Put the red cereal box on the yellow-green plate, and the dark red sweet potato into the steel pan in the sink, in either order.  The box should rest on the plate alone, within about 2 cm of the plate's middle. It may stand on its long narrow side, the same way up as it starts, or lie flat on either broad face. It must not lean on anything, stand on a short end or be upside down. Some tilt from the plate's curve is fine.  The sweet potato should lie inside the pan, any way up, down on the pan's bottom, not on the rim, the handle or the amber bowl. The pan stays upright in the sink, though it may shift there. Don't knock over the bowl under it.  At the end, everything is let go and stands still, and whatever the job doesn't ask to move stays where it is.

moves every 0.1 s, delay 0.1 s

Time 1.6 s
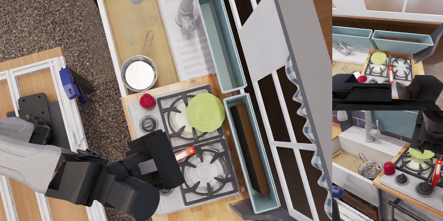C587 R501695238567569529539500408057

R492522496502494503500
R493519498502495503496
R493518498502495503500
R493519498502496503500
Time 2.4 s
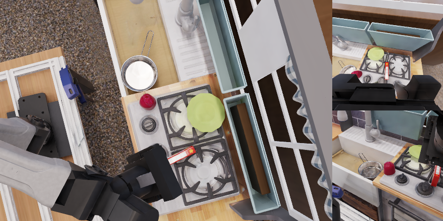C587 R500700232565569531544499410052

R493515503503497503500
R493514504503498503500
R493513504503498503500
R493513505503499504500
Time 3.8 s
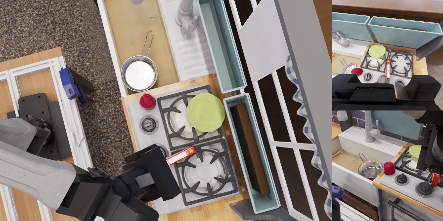C587 R500704234564569534546502411052

R532513516505502491500
R529509512504502491500
R524508506503503492500
R521507502501502493500
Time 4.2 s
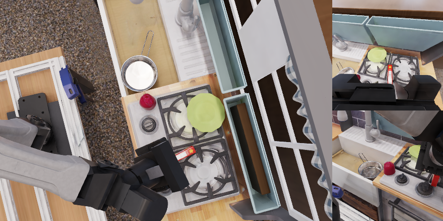C587 R506710238567564537546504411052

R516509503500502495500
R513510504500501497500
R510506503
R508505500
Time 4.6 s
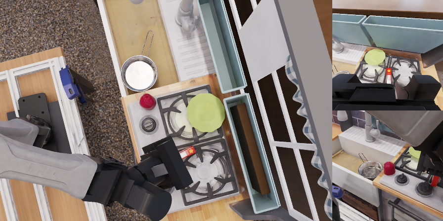C587 R509714239569562537546503411052

R507505500
R505508501
R505509502
R504509501
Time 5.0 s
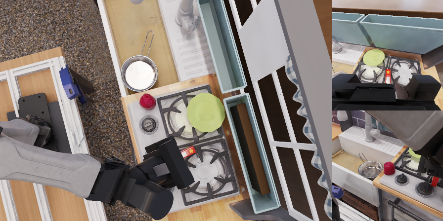C587 R510716239569561537546502411052

R504506500
R504503500
R503501500
R503501500
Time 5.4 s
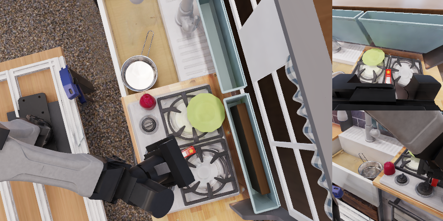C587 R510717239570561538546502411052

R502502500
R502502500
R501502500
hold
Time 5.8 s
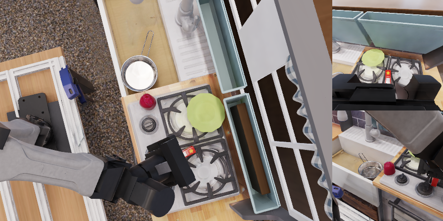C587 R511717239570561537545502411052

hold
hold
hold
hold
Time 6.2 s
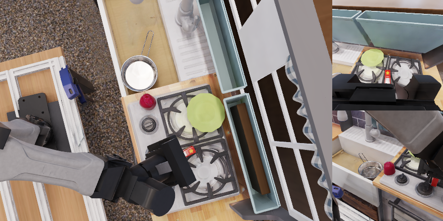C587 R511718239570561536544502410052

R500500500500500500460
R500500500500500500460
R500500500500500500470
R500500501501500500492
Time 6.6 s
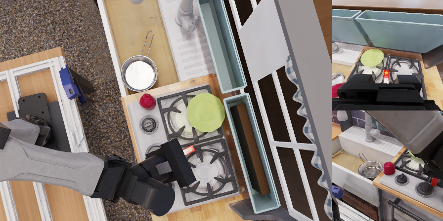C587 R511717239571561536544501410008

R499501501
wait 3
R499489501
R498478501
R499469501
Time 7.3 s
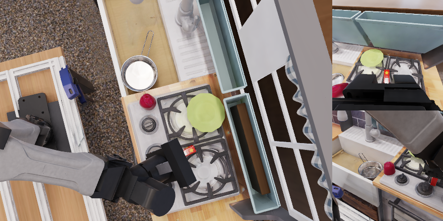C587 R511717239570562536544503410009

R500462500
R503466499
R503476499
R501486500
